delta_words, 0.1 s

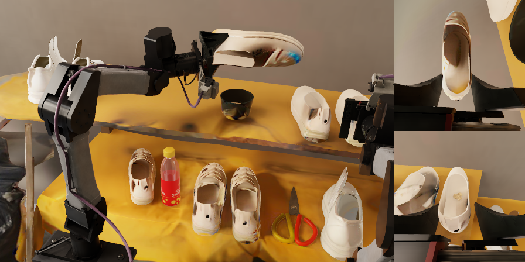R 419 519 891, 16 8 98, 99 0 -16, 86. L 72 379 1050, 97 -8 24, -2 92 39, 67. Camera 827, 0 52 85, 100 0 0

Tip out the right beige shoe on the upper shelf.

R down 4 near 1 tipaway 0 open 1 L left 12 up 18 near 2 tipnear 10 ccw 8 tipright 2 close 41
